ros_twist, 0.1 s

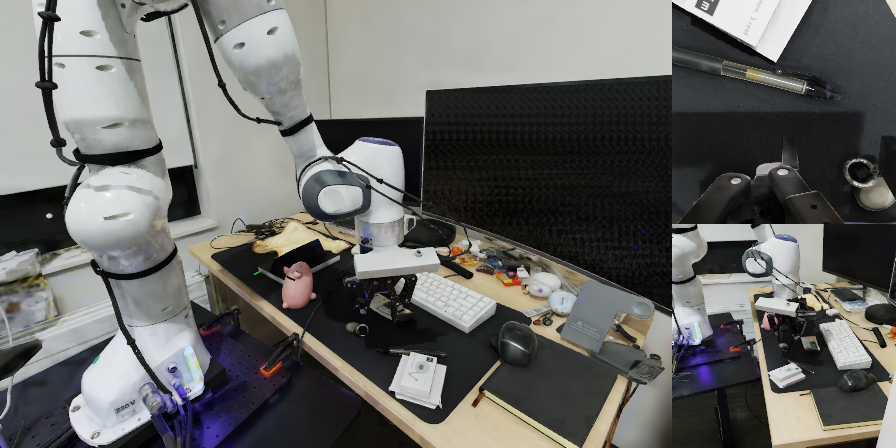R 288 -280 75, 1 0 -100, -66 75 -1, 49. Camera -214 -557 488, 75 56 -35, 59 -81 -4

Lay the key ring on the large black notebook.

twist: {linear: {x: 0.053, y: 0.140, z: -0.025}, angular: {x: -0.01, y: -0.01, z: 0.66}}
gripper: {position: 0.050}
